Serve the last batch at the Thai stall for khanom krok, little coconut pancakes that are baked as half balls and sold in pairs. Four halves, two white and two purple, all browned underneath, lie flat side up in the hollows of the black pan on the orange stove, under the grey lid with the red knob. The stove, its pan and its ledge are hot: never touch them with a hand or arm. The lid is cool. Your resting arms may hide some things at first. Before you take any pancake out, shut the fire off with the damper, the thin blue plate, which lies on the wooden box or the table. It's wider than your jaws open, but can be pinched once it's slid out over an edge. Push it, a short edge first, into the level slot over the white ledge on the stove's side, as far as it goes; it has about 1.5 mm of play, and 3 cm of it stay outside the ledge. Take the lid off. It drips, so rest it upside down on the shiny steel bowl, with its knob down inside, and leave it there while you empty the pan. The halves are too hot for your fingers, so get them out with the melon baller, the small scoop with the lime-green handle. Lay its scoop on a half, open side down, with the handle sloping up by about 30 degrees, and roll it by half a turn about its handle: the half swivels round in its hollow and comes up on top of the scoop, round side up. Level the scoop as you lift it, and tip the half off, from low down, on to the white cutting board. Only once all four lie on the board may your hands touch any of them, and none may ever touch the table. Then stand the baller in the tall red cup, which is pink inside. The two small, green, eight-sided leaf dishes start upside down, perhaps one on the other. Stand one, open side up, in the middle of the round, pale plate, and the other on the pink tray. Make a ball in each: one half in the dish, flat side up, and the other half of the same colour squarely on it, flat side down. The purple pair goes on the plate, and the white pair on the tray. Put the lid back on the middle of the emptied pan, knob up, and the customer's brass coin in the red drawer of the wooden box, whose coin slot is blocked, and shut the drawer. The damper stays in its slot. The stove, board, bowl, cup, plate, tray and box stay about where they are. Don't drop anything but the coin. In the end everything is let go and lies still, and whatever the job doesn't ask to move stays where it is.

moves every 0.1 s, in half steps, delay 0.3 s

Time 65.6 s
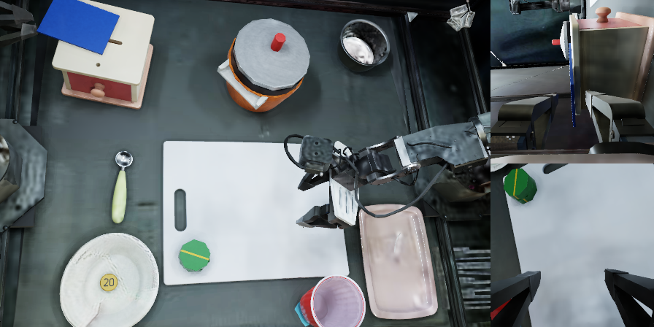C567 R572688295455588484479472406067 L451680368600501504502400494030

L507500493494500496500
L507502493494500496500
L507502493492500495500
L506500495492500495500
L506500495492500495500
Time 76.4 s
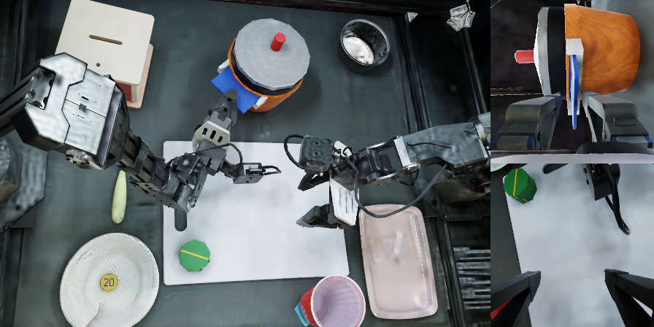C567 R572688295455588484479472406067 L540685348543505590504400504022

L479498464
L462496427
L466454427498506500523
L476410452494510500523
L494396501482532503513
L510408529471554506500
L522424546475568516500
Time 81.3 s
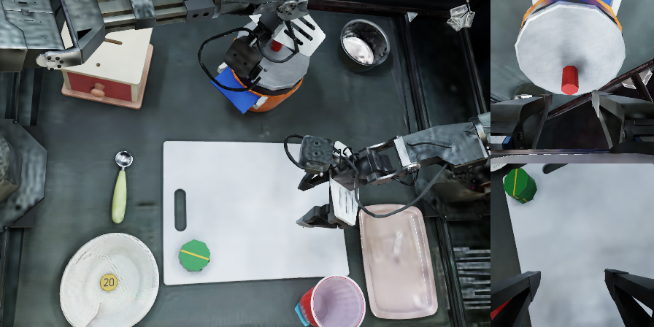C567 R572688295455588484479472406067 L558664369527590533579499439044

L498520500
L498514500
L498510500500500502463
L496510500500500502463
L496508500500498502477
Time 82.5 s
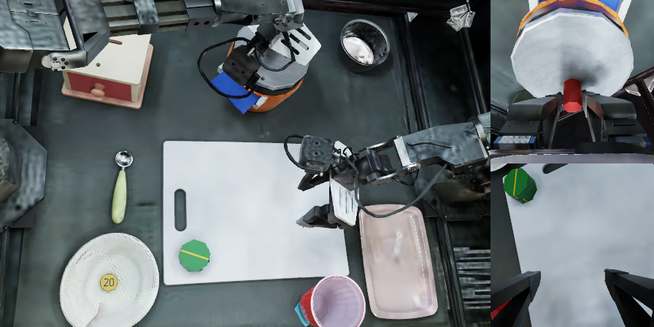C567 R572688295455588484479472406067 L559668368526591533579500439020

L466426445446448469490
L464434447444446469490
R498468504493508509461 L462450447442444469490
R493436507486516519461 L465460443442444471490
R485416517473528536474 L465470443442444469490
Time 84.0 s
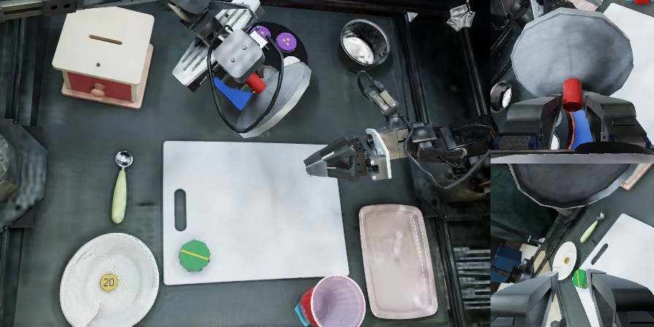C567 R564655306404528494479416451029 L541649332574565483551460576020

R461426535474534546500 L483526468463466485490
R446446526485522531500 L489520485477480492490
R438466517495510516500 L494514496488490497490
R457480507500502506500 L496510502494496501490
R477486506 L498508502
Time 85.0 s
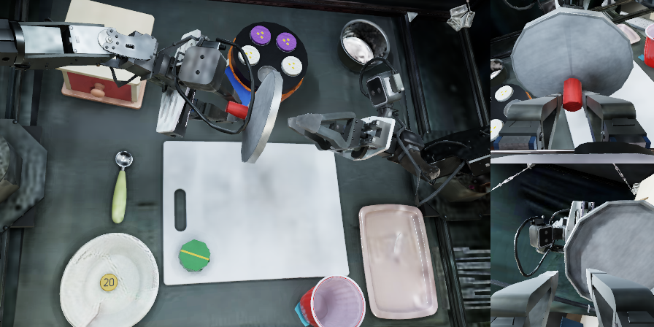C567 R552638314402491520504403475029 L536654323587548491520482596020

R496488500 L500506502
R496490500 L500506502
R496490500 L500506502
R496490500 L500506502
R496490500 L498506502
R496490500 L498506500
R496492500 L498506502
R498494502 L500506502
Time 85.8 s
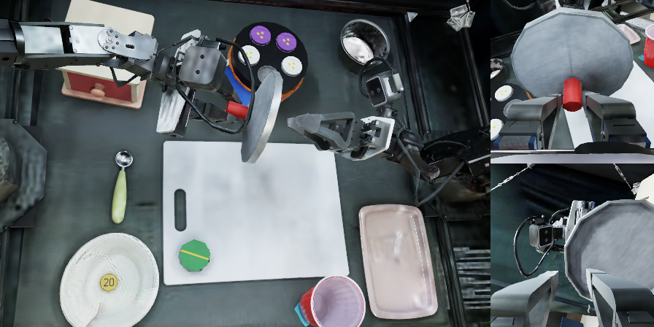C567 R552637314402491520504403475029 L536654323588547491520482596020

R498496500 L500506502
L500506500
L500506500
R478492504500500498500 L498506502
R457488509498498496500 L498506502
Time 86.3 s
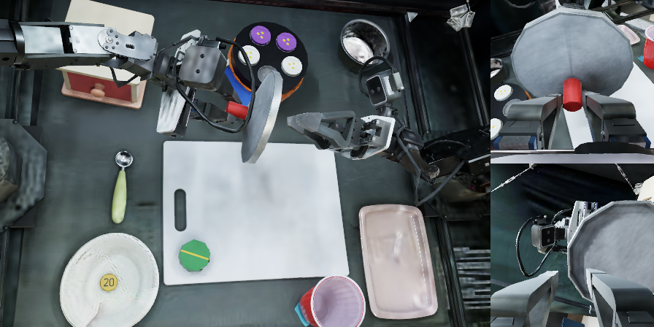C567 R551636314402490520505403475029 L536654323588547490520483597020

R457492510 L498506502
R465496509 L500506502
R480498502 L500506502
R490498499 L498506502
R496498500500500500472 L498506502
R498498500500500500472 L498506502
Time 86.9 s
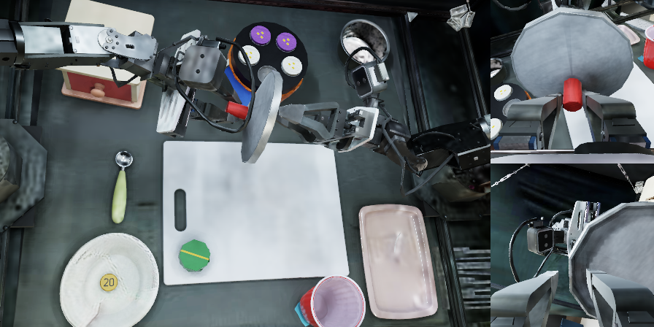C567 R544635316402492519503403475029 L536654323588547490520483597020

R500498500500500500485 L500506500
L500504502
L500504502
L500504502
L500504502
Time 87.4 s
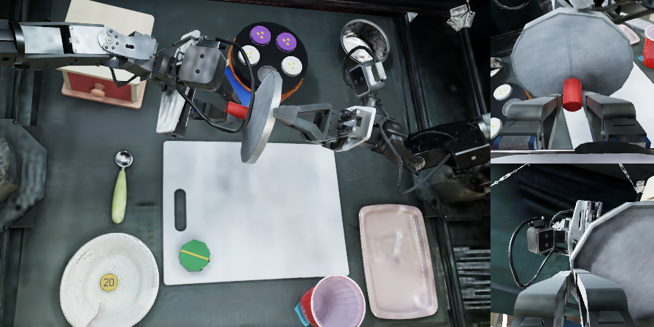C567 R544635316402493519502403475002 L536654323587548490520483597020

L500504502
L500504502
L500504500
L500504500
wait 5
R500498500500500502514
R500498500500500502508
hold
hold
hold
hold
R496500500
R494500501
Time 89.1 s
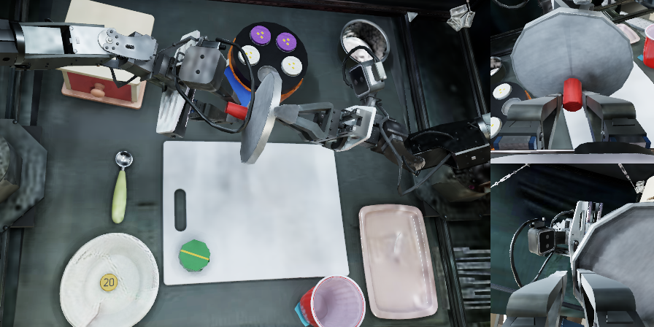C567 R544635316402492519503403476010 L536655323587548490520483597020

R494500501
R496500502
R498502500500500498491
R498498500500500500491
hold
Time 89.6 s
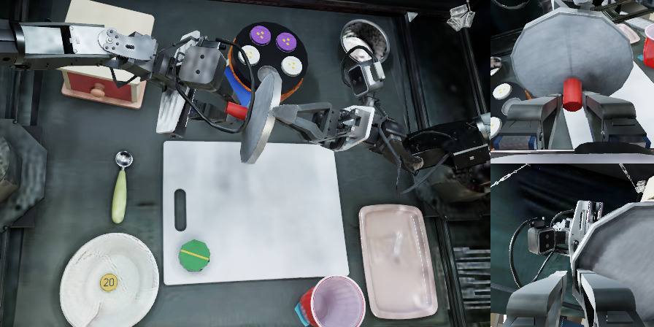C567 R543635316402492519503403475010 L536655323587548490520483597020

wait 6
R498496502
R498496502
R498496500
hold
L502498502500498498526
L502498502500498498526
L500500500500500500518
R502504500
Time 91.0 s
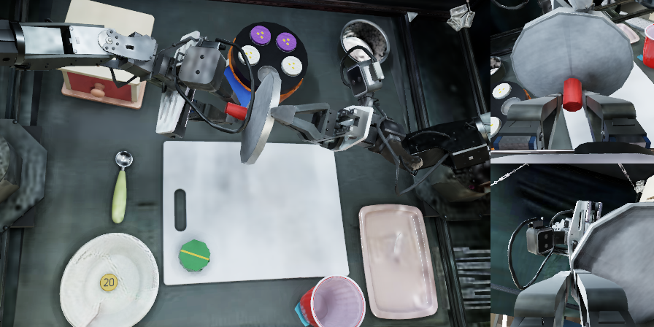C567 R543635316402492519503403475002 L536655323587548491519484597026

R502504500
R502504500
R502504500
R502504500 L464482503
R502504500 L429464508
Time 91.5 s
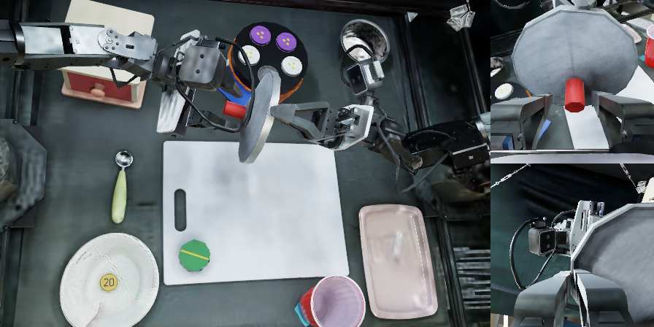C567 R543634316402492519504403475002 L536655324587548491519483597044

R525506536497500486499 L422492502511516509500
R550508572494498475499 L433536486520536520500
R575510611495502463499 L436574471528554530500
R588520626500506456499 L435586467531564535500
R592534626500510450499 L431596466531566539500
R592546624500512446499 L428594468531566539500
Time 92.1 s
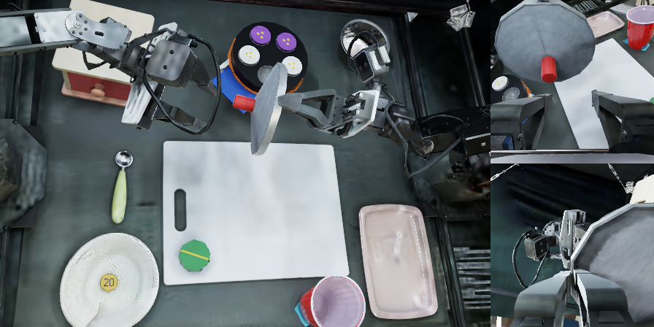C567 R549635327402505519491403478002 L522657321580557480539477589044

R590556620495514441499 L430592468531568539500
R589558618491518439499 L431592466533568539500
R585558615487520437499 L433590462533570537500
R581558613485518437499 L431590464533570537500
R575566607477518436499 L433588466531568537500
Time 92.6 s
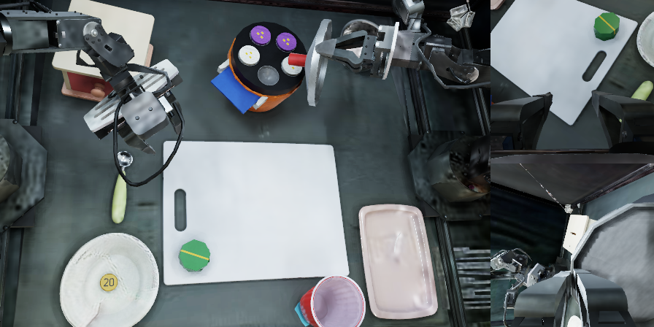C567 R569646355415545528450415484002 L507677314543583465584477550044

R572568600473516436499 L432586468529564535500
R567572594469514435499 L452580478520544524500
R565572592465514437499 L473574488511526513500
R563576587461514441499 L488546497503510506500
R561576583461514443499 L492522497
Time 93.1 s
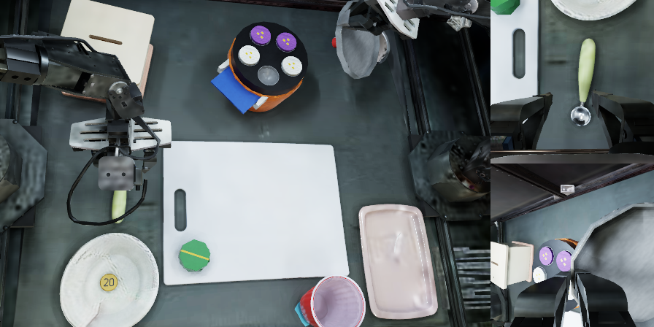C567 R587661379452584526414450505002 L494695306505596473600495501044

R547576564469512457499 L494508498
R531574543476508470499 L494506498
R512566521487504485499 L492506497
R501560506495502494499 L494502498
R498534502
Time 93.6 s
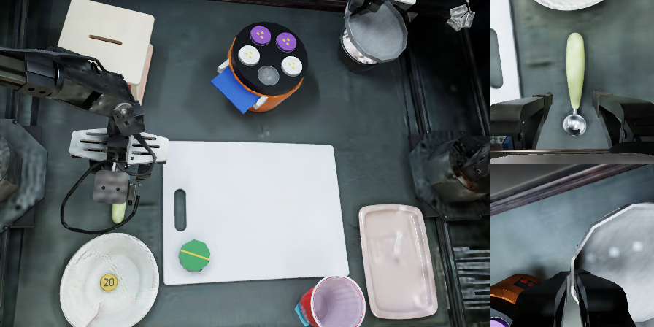C567 R599680396491599505403490521002 L493701307502597475600498498044

R500516496
R500504494
R501502492
R501502492
R501502492
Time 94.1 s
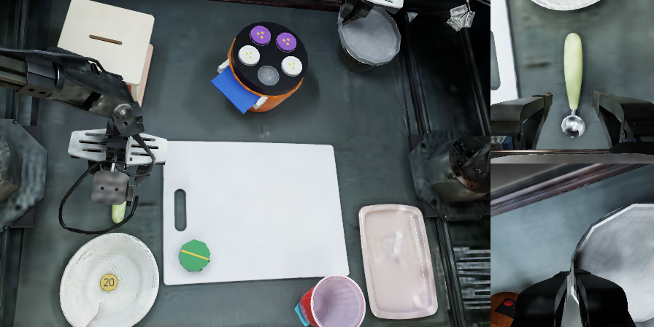C567 R599687398493600504403493522002 L492701307501597475600498497044

R501502492
R501502492
R501502492
R501502492
R501502492
R501502492
R500500494
R500500494
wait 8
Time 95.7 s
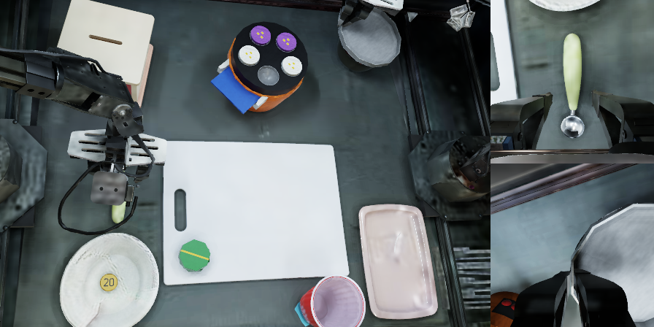C567 R599688397494600502403493523002 L492701306501597475600498497044

hold
R500496502
R500496502
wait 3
R498512500 L502520500
R498524500 L502540500
R500528500 L498544500
R500532500 L498538500
R500526500498500498523 L496524500
R500520498496500498523 L494512500
R500516498496500498516 L496506498
R500512498 L496504498
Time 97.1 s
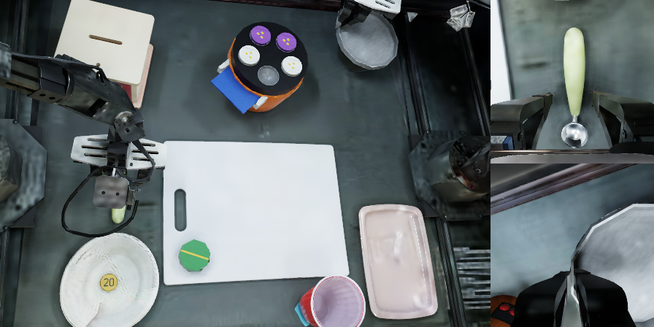C567 R599690397493600504403492523008 L493707307502597475600497497044

R500512498 L496504500
R500512500 L496504500
R500512500 L496504500
R500482500 L496504500500500502464
R500450500 L496504500500500502464
R493420487503500506529 L496504500500500502477
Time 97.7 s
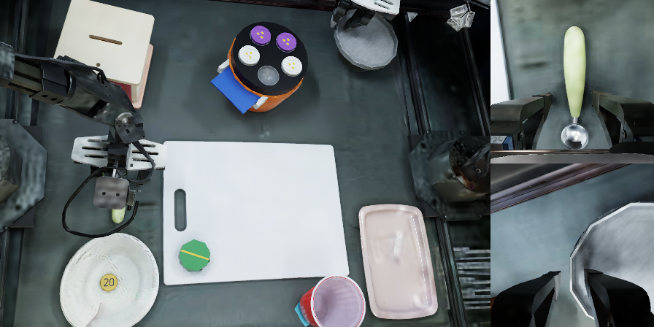C567 R599691397493600503403493523023 L493708307502597475600497497044

R488404475509500513529 L496504500500500502492
R472422431519498534517 L496502500500500500493
R461450388526496548500 L496502500500500500493
R453466366527492558500 L494504500
R453472360525492562500
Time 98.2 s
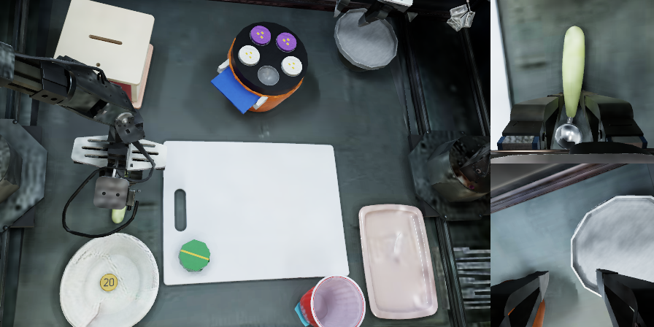C567 R599677392486599507404485523051 L493708307502597475600497497016

R457476360521490564500 L498460498498498504490
R455476360519488564500 L502416498496496504490
R457478360511484563500 L533400495474480518490
R458478358507478561500 L561408493455464532490
R459480360501478556500 L579424492442450543490
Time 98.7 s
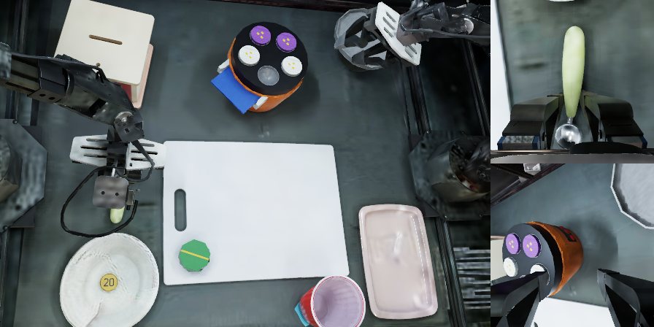C567 R589668361441577523422438509052 L492702306500596474600499498016

R460480358498476552500 L585434491438448547490
R460482356492474546500 L589438487436448547490
R462482356489474541500 L589438487436448545490
R461484360489478535500 L589436487436448543490
R461486362489480531500 L591434489434448543490
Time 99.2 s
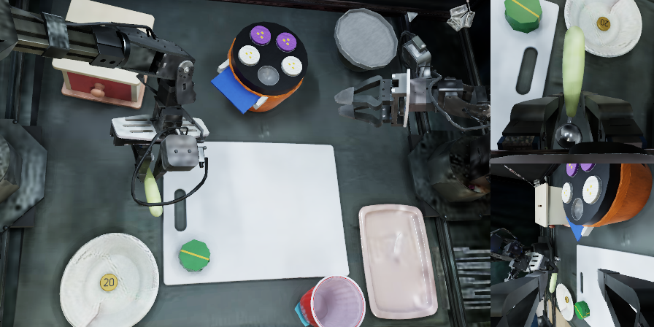C567 R579660328410542509458409499052 L507687303488576436590536525016

R450502398494486520500 L593432492434448541490
R439510433497492512500 L593432492434448541490
R438512471501498506500 L593432492437448539490
R445514483 L593432494437448539490
R465512491 L578438498447456530490
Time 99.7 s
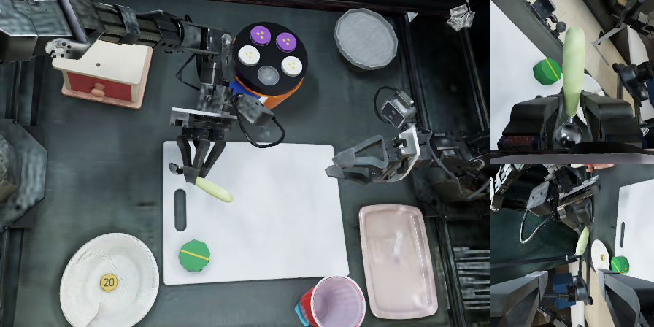C567 R569656302402520493480402504052 L528674299504528404551582526016

R478508496 L564446501458464523490
R488508499 L544460502471474516490
R490508499 L532470501477480510490
R490510501 L516480499488490503490
R490510501 L508484499494496500490
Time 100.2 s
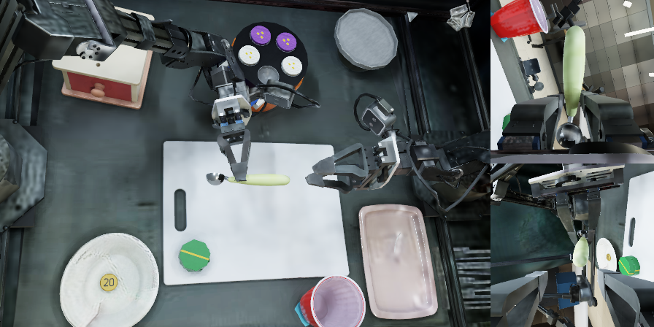C567 R565656300402519492481402503052 L542666298528501404525597508016

R490508501 L502488498
R490508499 L500490498
R490508499 L500490498
R490508499 L500490498
R492510499 L500490498
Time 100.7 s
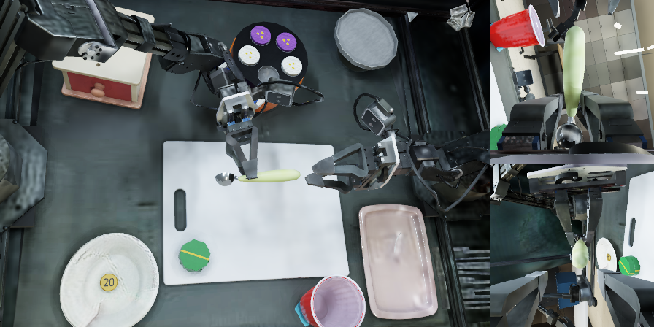C567 R565656300402519492481402503052 L544665298532497405521598504016

R492510499 L500488498
R494506500 L500488498
R494504500 L500490498
R494504500 L500490500
R496504500 L498492500
L500492500
L500492502
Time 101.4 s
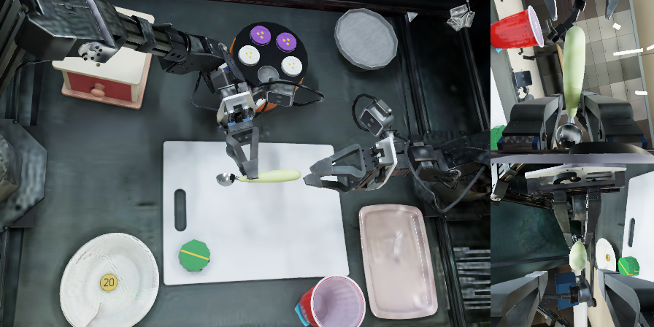C567 R564657300402519493481402503052 L545664298532496405522598504016

L498492500
R474508498500500498500 L498492500
R450514496500500496500 L500492500
R440516497 L500492500
R442518497500500494500 L500492500
R454510496 L500492500
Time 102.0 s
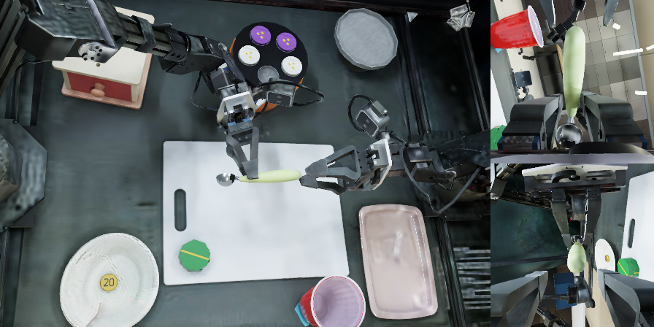C567 R560658300402520493480402502052 L545664298532496405522598503016

R466508495 L500492500
R482504499 L500492500
R492500499 L498492500
R498498502498500500460 L498494500
R500496500498500500460 L500494500
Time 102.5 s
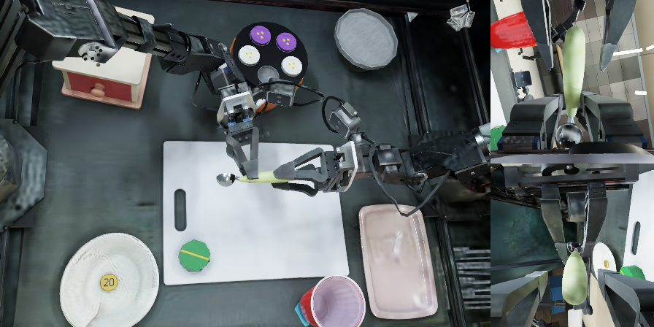C567 R550661299403523493477403501052 L545664298532496405522598503016

R500498502498500500472 L500496500
R500494502498502500488
R500494500498500500488
R500494502498500502488
R500494502 L500496502
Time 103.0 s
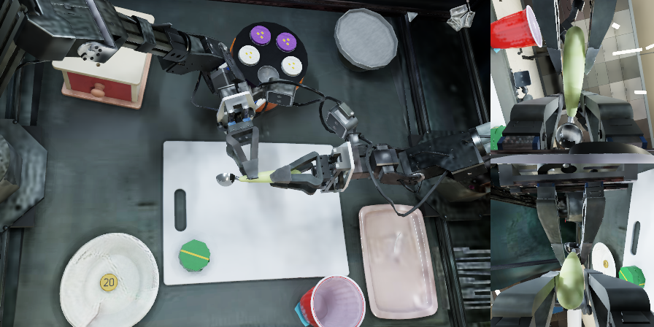C567 R550661299403523492477403501023 L544664298532496405522597503016

R502496502
R502496502
hold
hold
hold
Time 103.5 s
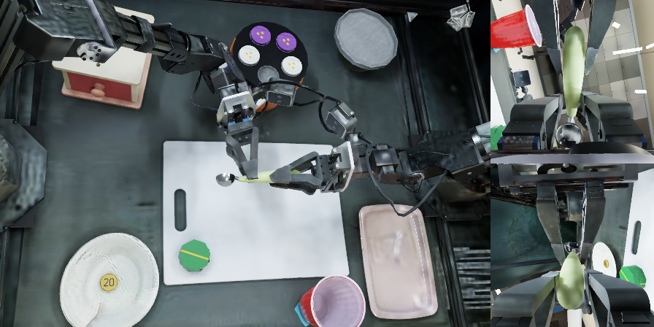C567 R550661299403523492477403501023 L544663298531496405523597504016

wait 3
L502500502500498498525
L502500502500498498525
L500502500500500500517
L496504500
L496504500
L496504500
L496504500
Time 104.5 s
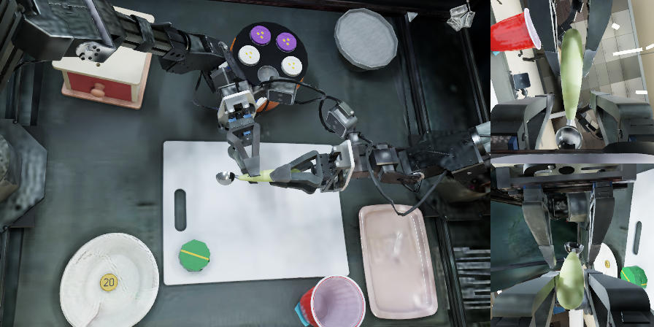C567 R550661299403522492477403502023 L545663298532496405524597504039

L488506527
L477508556
L471510588
L469512606
L468520576503480512506
L468526544504458522506
L462526525512436529500
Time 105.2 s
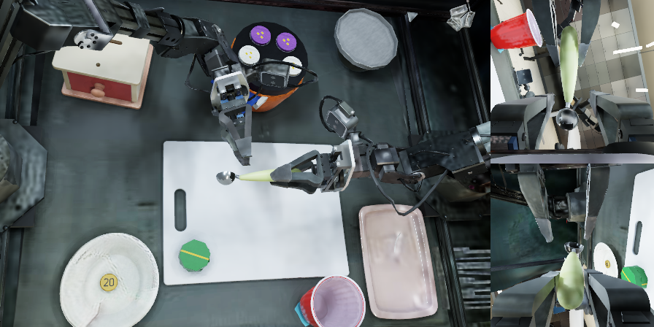C567 R550661299403522492477403502023 L540662310532496405525597504039

L456528520517424532500
R502462504510498501490 L448534528528416530500
R503420510518498501490 L441538531534416531500
R502428528548492508490 L433542533542418530500
R502456548575486514490 L429546536546420528500
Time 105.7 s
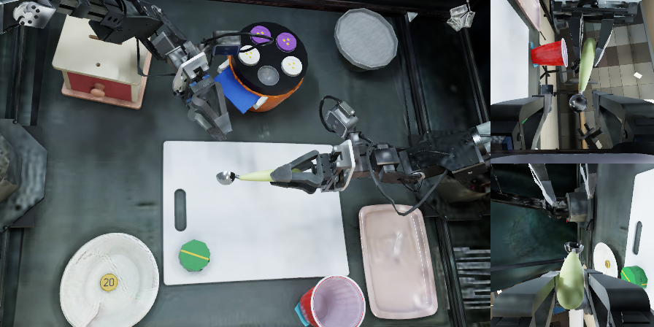C567 R551660299403523492477403499023 L531667319571516431499598521045

R503482562591484516490 L418552541550424530500
R507494567597484514490 L410556541550426532500
R509498563599484512490 L394564543547428538500
R511500561601484510490 L388570545541432541500
R507498541562490507490 L419554535527454532500
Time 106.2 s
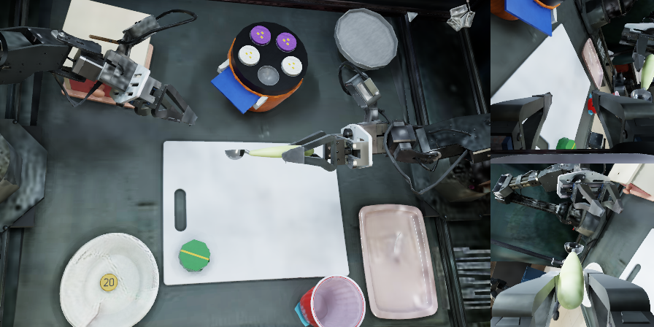C567 R552651309402519494487418444023 L515673328589546497460580544045

R507498541562490505490 L441538537524466530500
R504500524542492503490 L442542527513472537500
R505500539558492505490 L415558529511460557500
R508502551578488504490 L409562529512454571500
R511502563594486506490 L415550531518456580500
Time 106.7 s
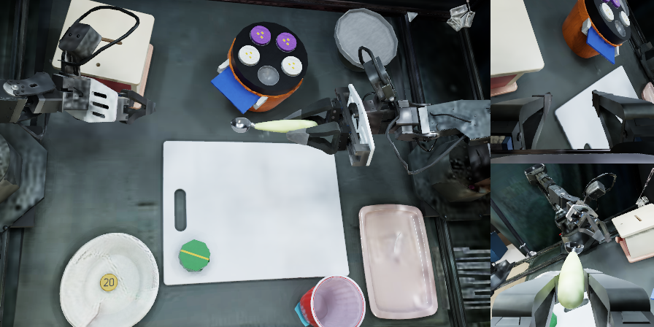C567 R554651319402517495498463407023 L497681336570559540429557541045

R511502567598486504490 L438534527516464570500
R511502563598486504490 L456524522515472557500
R511502561596484500490 L473516516512482543500
R511504563596484498490 L483512513509488533500
R511500567596484498490 L491508509506494521500
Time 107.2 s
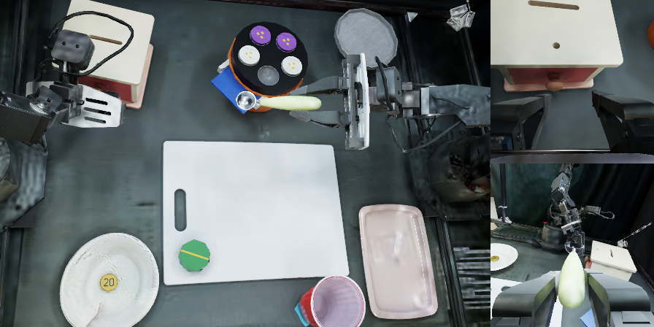C567 R556651331401516496510536407023 L480689341522577560403514518045

R509496567595482498490 L498508506505498512500
R507494567595482498490 L501506506505502508500
R504496569595480496490 L502504504505502506500
R505498567593478494490 L502504504505502506500
R504500569593478492490 L502506504505502506500
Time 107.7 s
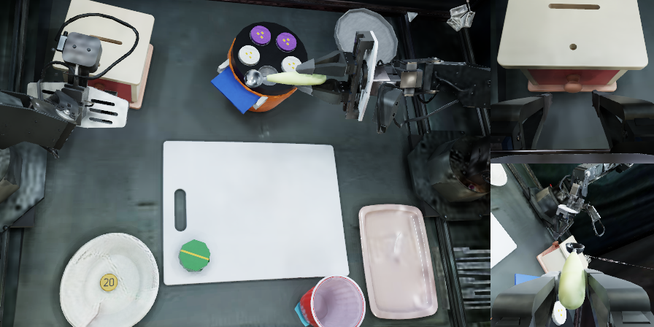C567 R560652344402522497521591464023 L477690342509577562401502512045

R506500569591476489490 L501506506505502508500
R506502569591476487490 L501506506503502508500
R506502571591474487490 L501506506503500506500
R506502569592470485490 L501504506503500506500
R506500571590468483490 L501504506505500506500
